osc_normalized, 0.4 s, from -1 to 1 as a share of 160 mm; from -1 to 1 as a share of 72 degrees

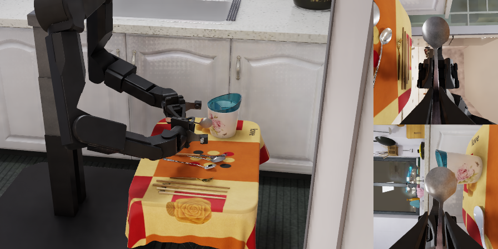R 487 -31 146, 31 95 3, 2 2 -100, 23. L 447 -8 140, 45 -89 -3, -1 -3 100, 9. Base. Camera 760 -1799 1052, -14 88 -46, 99 16 0

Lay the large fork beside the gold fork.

[-0.088, -0.179, -0.238, -0.300, 0.132, 0.047, 0.52, -0.130, 0.167, -0.073, 0.093, 0.029, -0.029, 1.00, 0.000, 0.000, -0.001]
